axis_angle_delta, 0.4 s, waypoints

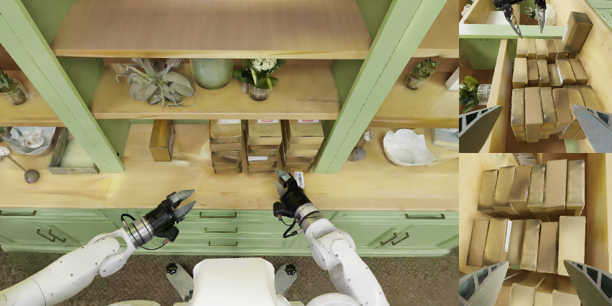R 461 -162 215, 88 38 -27, 24 11 96, 60. L 386 133 220, 62 -78 -9, -6 7 -100, 75. Camera -3 3 1085, 54 0 -84, -1 -100 -1

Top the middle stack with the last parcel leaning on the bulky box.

right position: -2.4 -1.1 -2.0; rotation: 0.00 0.10 1.00 4.5; gripper: 6.0
left position: 0.0 0.0 0.0; gripper: 7.6
